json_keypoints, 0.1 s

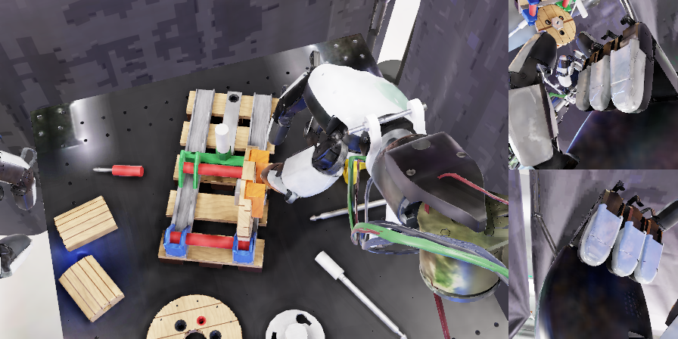R 465 -36 170, 33 80 -50, -92 39 1, 28, tips 33 96 71, 33 43 77, 25 75 6, 39 75 -6, 52 74 -22. L 456 214 182, 1 -65 -76, 91 -31 28, 22, tips 23 -92 68, 22 -43 70, 23 -72 9, 39 -70 -3, 56 -67 -12. Camera 171 74 698, 47 -14 -87, -29 -96 0
{"right": {"points": [424.4, -131.5, 230.4, 486.5, -44.9, 170.2, 442.6, -26.1, 170.8], "thumb": [32.5, 96.2, 71.0], "index": [33.3, 43.0, 76.7], "middle": [24.6, 74.8, 6.2], "ring": [39.4, 75.1, -6.1], "little": [52.2, 74.2, -22.3]}, "left": {"points": [455.2, 291.1, 274.0, 475.6, 206.9, 188.4, 437.1, 220.3, 176.6], "thumb": [23.3, -92.0, 68.0], "index": [22.3, -43.0, 70.3], "middle": [22.7, -72.2, 8.8], "ring": [39.3, -70.5, -3.2], "little": [55.8, -67.1, -12.2]}}

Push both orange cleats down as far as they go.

{"right": {"points": [425.8, -124.8, 217.2, 486.6, -37.8, 156.9, 444.9, -20.3, 157.1], "thumb": [32.4, 97.0, 71.3], "index": [33.3, 43.5, 76.6]}, "left": {"points": [455.2, 291.4, 273.9, 478.3, 206.3, 189.0, 434.4, 221.5, 175.6], "thumb": [23.4, -91.5, 67.9], "index": [22.3, -43.7, 70.0]}}
